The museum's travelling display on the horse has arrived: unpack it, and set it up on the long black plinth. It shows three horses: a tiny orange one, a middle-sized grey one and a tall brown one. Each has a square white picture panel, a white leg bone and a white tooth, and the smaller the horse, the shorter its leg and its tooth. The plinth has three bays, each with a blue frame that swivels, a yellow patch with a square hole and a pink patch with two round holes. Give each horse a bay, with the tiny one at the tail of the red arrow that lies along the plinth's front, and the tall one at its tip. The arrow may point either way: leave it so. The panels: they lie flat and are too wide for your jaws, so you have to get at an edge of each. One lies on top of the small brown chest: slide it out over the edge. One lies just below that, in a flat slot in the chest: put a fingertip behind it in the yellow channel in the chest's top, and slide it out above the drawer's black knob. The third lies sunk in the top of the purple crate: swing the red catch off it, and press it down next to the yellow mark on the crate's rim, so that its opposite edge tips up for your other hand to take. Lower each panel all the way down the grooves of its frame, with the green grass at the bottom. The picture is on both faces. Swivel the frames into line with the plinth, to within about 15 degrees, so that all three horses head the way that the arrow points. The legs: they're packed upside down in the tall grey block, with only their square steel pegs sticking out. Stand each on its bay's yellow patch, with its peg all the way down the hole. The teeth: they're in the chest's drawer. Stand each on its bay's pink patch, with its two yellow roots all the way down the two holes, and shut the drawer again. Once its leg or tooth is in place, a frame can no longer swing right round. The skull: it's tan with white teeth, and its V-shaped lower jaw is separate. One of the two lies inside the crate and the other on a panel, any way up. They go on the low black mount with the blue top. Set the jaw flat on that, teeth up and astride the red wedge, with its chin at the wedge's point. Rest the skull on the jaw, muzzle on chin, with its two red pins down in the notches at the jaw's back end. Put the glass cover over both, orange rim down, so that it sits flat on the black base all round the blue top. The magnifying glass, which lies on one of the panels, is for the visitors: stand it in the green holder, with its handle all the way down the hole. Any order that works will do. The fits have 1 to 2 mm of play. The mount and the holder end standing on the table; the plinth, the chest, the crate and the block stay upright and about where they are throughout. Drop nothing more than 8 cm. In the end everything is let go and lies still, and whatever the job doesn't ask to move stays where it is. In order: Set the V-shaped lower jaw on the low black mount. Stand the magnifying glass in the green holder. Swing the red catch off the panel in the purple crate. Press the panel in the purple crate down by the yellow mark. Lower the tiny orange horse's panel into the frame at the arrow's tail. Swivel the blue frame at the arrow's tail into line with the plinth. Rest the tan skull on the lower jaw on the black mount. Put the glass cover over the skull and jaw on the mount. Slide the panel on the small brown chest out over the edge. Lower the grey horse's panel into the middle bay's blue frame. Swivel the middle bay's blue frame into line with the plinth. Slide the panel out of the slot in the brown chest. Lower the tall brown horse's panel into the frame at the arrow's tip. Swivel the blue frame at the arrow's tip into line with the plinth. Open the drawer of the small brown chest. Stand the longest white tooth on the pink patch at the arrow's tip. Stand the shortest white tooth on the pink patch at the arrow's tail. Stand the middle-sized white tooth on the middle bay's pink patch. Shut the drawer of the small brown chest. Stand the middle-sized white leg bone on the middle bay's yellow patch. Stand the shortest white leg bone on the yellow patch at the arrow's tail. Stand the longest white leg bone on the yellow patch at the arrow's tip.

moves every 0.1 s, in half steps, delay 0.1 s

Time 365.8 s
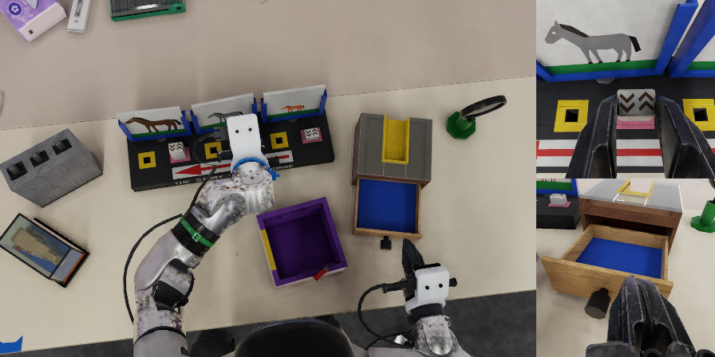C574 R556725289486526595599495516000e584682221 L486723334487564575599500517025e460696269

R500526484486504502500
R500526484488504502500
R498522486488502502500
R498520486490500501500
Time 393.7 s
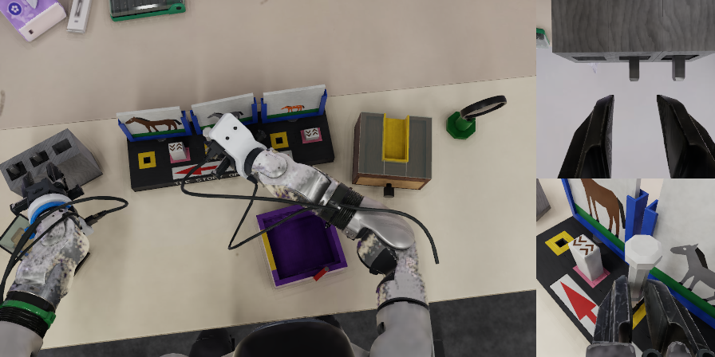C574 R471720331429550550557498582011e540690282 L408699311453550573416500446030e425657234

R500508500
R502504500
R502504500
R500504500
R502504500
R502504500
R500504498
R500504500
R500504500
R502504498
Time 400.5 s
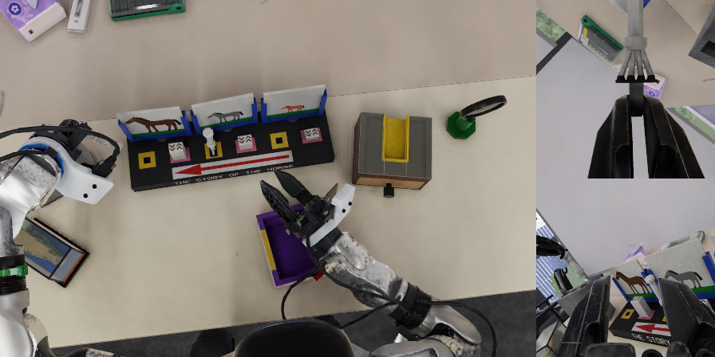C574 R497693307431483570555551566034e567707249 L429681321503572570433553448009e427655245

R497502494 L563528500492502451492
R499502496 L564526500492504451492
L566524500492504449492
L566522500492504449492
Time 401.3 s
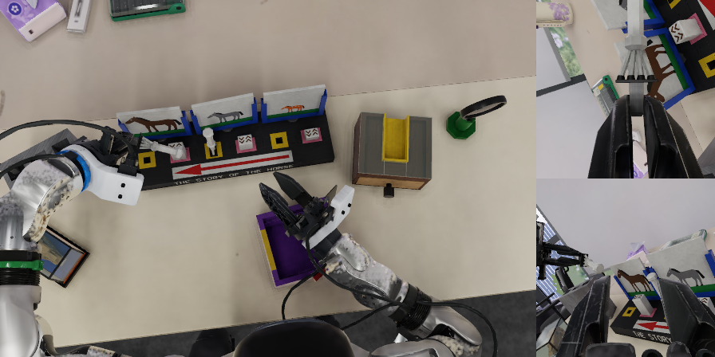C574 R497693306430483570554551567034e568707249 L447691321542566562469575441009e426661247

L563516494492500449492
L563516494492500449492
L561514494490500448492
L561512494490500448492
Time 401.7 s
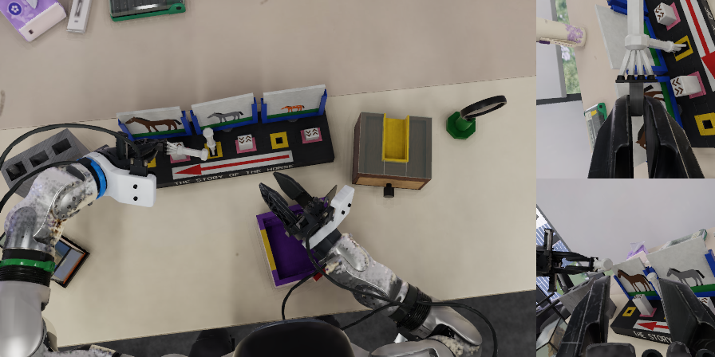C574 R497693306430484570554551567034e568707249 L456695320558556559491577437009e426664247

L559510493490498448492
L560510491490498450492
L560510491490496450492
L560510491488496450492
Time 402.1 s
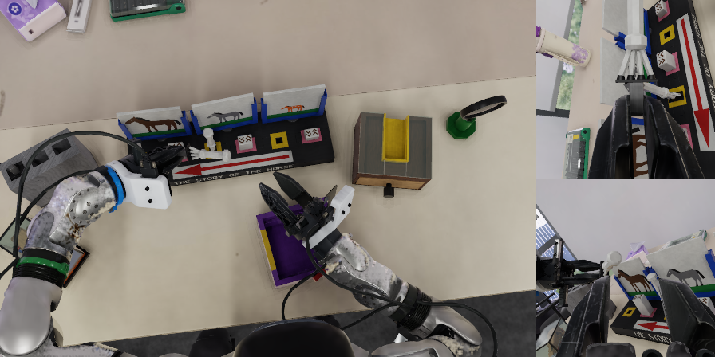C574 R497693306430483570554551567034e568707249 L466698318571541557512572432009e426669248

L558510489488496450492
L539502493492498465492
L535500492492498469492
L535500492492496469492
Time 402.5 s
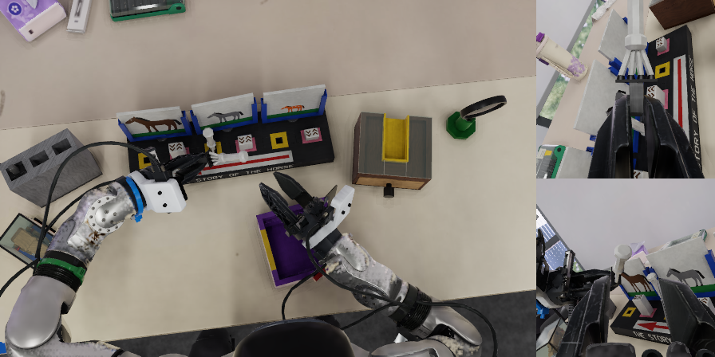C574 R497693306430483570554551567034e568707249 L473700317578528557529563428009e427674249

L539504491490498467492
L525500493495498477492
L521498495496498481492
L519498492496498481492
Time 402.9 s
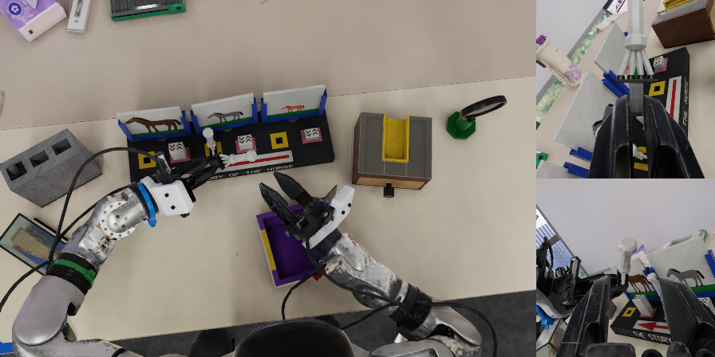C574 R497693306430483570554551567034e568707249 L478702316580520557539556427009e428677249

L523500493495498479492
L523500493494498481492
L523498493494498481492
L523500493494498481492
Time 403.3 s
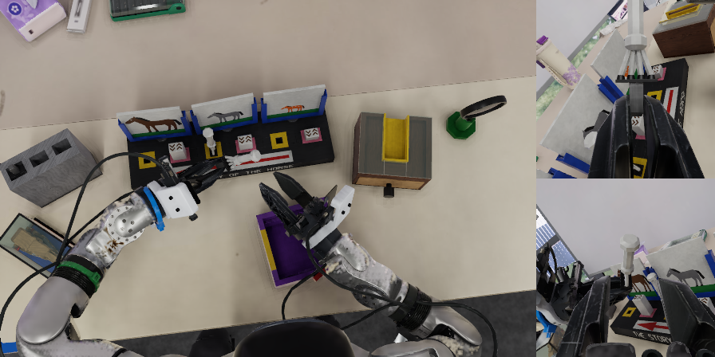C574 R497693306430483570554551567034e568707249 L480702315580514558545551426009e428679249

L517500494494500485492
L511498495495500489492
L506496497497500494492
L507498495499502494492
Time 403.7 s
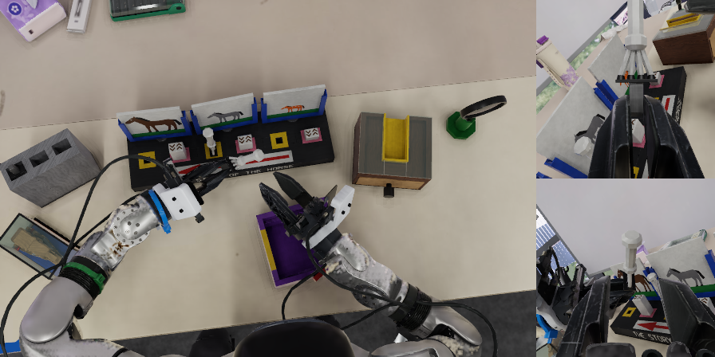C574 R497693306430483570554551567034e568707249 L482702315580511559548547426009e428680250

L507498495
L506498497
L504498499
L504498499
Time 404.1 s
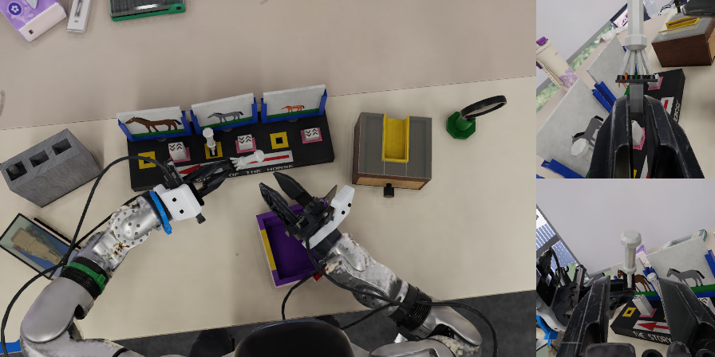C574 R497693306430483570554551567034e568707249 L482702315580510558548546426009e428680250

hold
hold
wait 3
R486496512502502498500
R477492521
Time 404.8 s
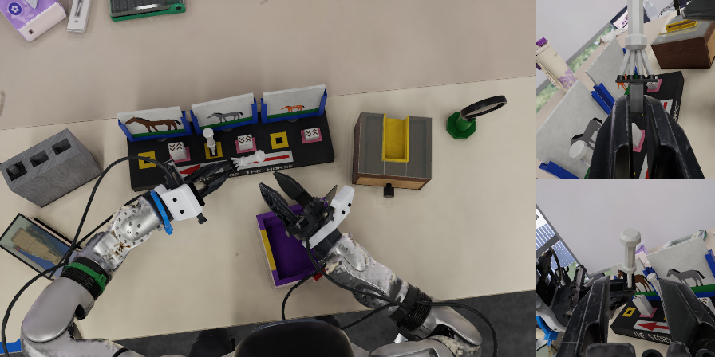C574 R497693306430483570554551567034e567707249 L483702315581509558548546425009e429681250

R472494527502504496500
R481504522
R484504518
R486504516
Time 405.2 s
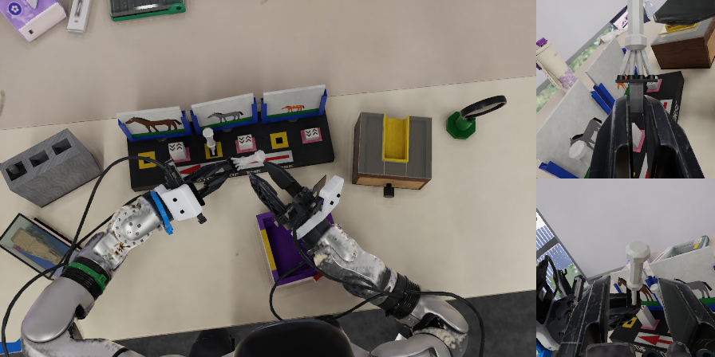C574 R493691310431482570556550567034e563709254 L483702315581509558548546425009e429681250

R486502514
R488502515
R488500513
R486500514
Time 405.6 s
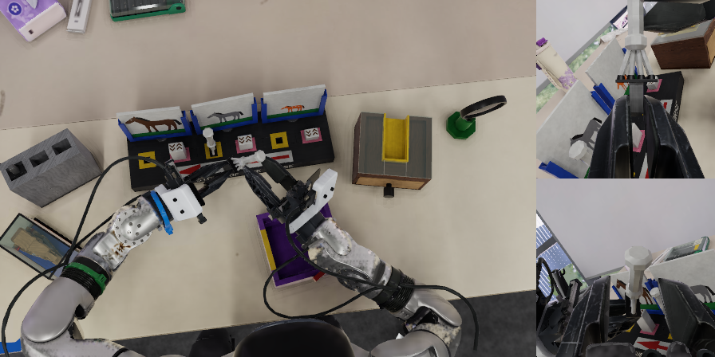C574 R491691312431482571556549567034e561709256 L483702315581509558548546425009e429681250

R489502511
R493504507
R498504504
R498500502500500500465
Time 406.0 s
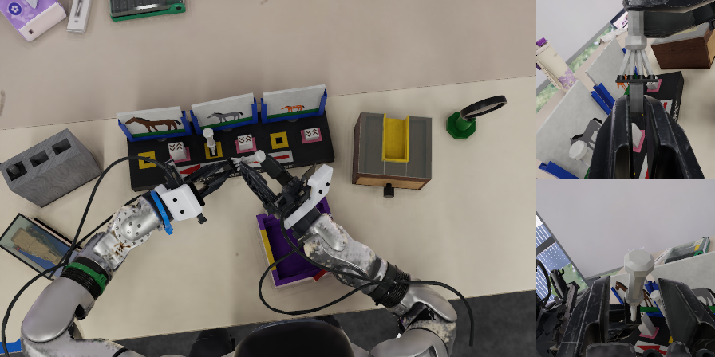C574 R489691313431483571556549567034e560709257 L483702315581509558548546425009e429681250

R498500502500500500465
R498500502500500500479
R500500500500500500491
R500500500500500500491
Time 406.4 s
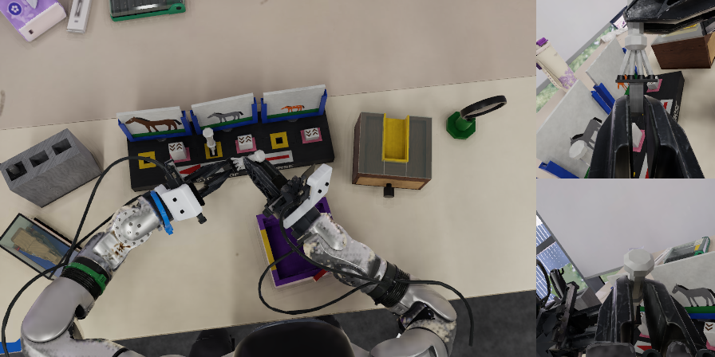C574 R489691314431483571556549567009e559709258 L483702315581509558549546425009e429681250

R500500500500500500491
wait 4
L500500500500500500516
L500500500500500500516
L500500500500500500513
hold
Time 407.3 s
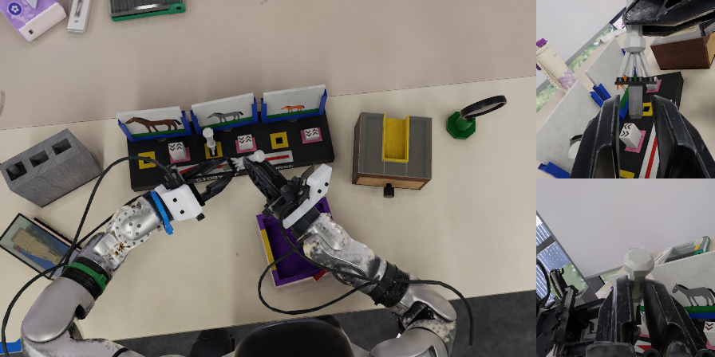C574 R489691314431483571556549567009e559709258 L483702314581509558548546425023e429681250

hold
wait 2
L482518500
L466536500
R506510513495508489491 L447534502506500517500
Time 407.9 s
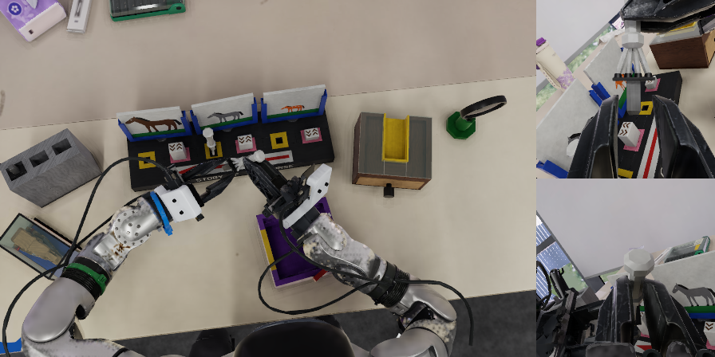C574 R489691314431483571556549567009e559709258 L482704314581509558548545425024e429681249

R511520526493518477491 L441520503512504534500
R516528532490524468491 L439510501512506546507
R516530530490524468491 L443506501512506546507
R519532529488524466491 L444504499510506546500
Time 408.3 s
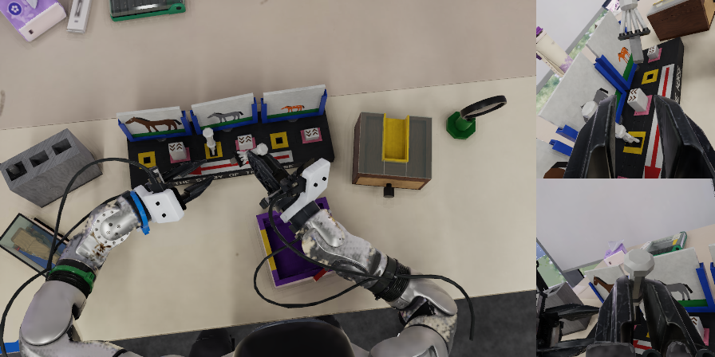C574 R491695318437495578569543558009e559707260 L473707314580521557538557427028e428680248

R519532529488524466491 L444504499510506548500
R519532527488526466491 L442502499508504547500
R521534527488526466491 L442504499508504549500
R523534527488526464491 L441504501506504549500
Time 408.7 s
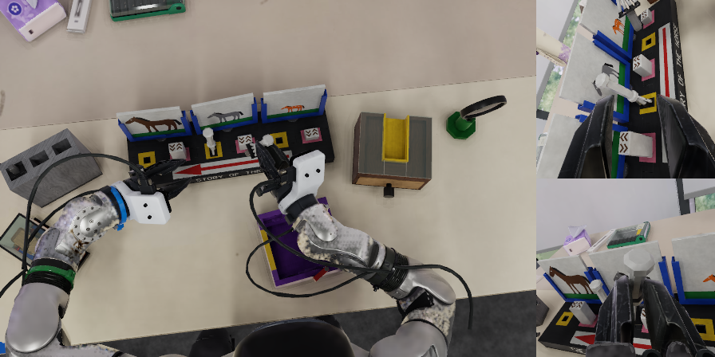C574 R494699323451511586584531544009e558705265 L464708314574538555517568429030e426674247

R525536525488524464491 L439504501506502549500
R523536527488524464491 L436502500506502549500
R522538531488526464491 L436502498506502549500
R525546543490524465491 L439500501506502547500
